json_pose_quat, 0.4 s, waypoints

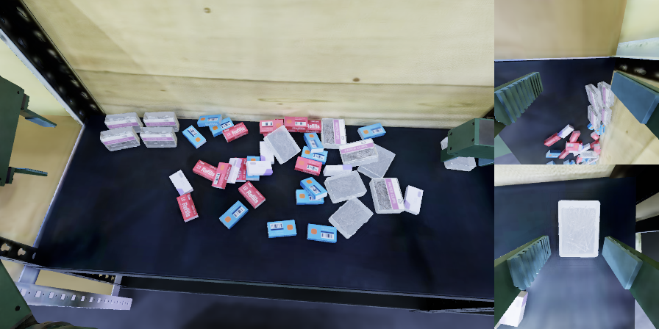R 541 -402 34, 31 -4 -95, -10 -100 1, 64. L 479 396 110, 30 0 -95, 95 -1 30, 86. Camera 233 -5 547, 47 6 -88, 6 -100 -3
{"right": {"position": [0.541, -0.402, 0.034], "rotation": [0.014, 0.986, -0.048, 0.158], "gripper": 0.064}, "left": {"position": [0.479, 0.396, 0.110], "rotation": [0.108, 0.702, 0.696, 0.110], "gripper": 0.086}}

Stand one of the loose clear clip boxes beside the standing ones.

{"right": {"position": [0.546, -0.403, 0.019], "rotation": [0.011, 0.986, -0.047, 0.157], "gripper": 0.023}, "left": {"position": [0.478, 0.397, 0.108], "rotation": [0.108, 0.702, 0.695, 0.109]}}
